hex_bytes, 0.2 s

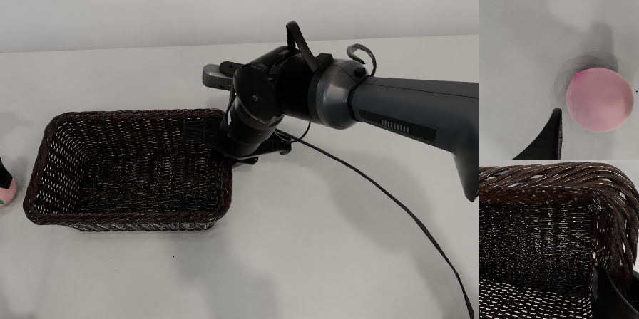R -46 517 301, -29 95 12, 96 29 -1, 13. L -432 536 288, 8 99 10, 99 -7 -12, 83. Camera 606, -4 87 50, 100 5 0

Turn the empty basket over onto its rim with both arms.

800800800800800800FFF85493D6A37547DB78C292
